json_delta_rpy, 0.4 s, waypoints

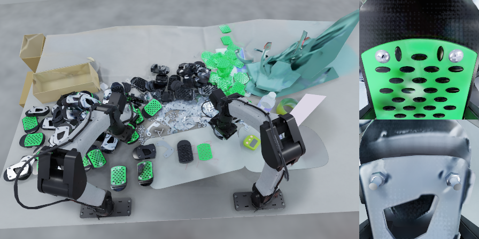R 295 -187 43, -2 0 -100, -78 -63 2, 65. L 284 248 82, 10 2 -99, -48 -88 -7, 65. Camera -103 11 924, 47 -1 -88, -4 -100 -1

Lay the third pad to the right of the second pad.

{"right": {"position": {"x": 1.5, "y": 0.6, "z": 8.5}, "rotation": {"roll": 0.6, "pitch": -1.2, "yaw": 0.2}, "grip": 0.53}, "left": {"position": {"x": 1.0, "y": -2.6, "z": 1.2}, "rotation": {"roll": -0.1, "pitch": -0.1, "yaw": 0.2}, "grip": 0.53}}
